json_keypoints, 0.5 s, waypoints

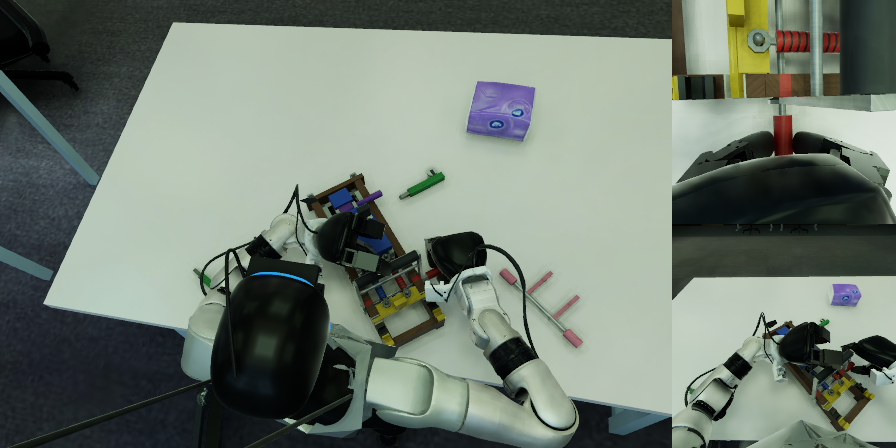R 248 -163 31, -2 32 -95, 80 57 17, 13, tips -27 76 127, -27 97 121, -56 44 53. L 201 -78 124, -23 -83 -50, -47 -36 80, 16, tips 22 70 121, 27 98 122, 53 40 49. Camera -98 -164 902, 42 21 -88, 20 -97 -14
{"right": {"points": [250.7, -201.4, 145.2, 234.7, -172.7, 28.6, 261.3, -153.9, 34.3], "thumb": [-27.3, 76.3, 126.6], "index": [-26.8, 97.2, 121.5], "middle": [-56.1, 43.9, 53.3]}, "left": {"points": [228.2, 21.9, 184.2, 192.0, -84.5, 138.3, 209.2, -71.5, 109.0], "thumb": [22.0, 70.1, 121.3], "index": [26.8, 97.9, 122.3], "middle": [52.7, 40.3, 48.7]}}

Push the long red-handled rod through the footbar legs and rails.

{"right": {"points": [244.4, -193.2, 145.1, 233.8, -160.6, 29.6, 249.9, -149.2, 33.1], "thumb": [-27.3, 76.5, 126.5], "index": [-27.0, 97.6, 121.6], "middle": [-56.1, 43.9, 53.2]}, "left": {"points": [227.8, 21.7, 183.9, 195.1, -81.5, 131.2, 204.6, -74.3, 115.1], "thumb": [22.0, 70.3, 121.2], "index": [26.9, 98.2, 122.3]}}
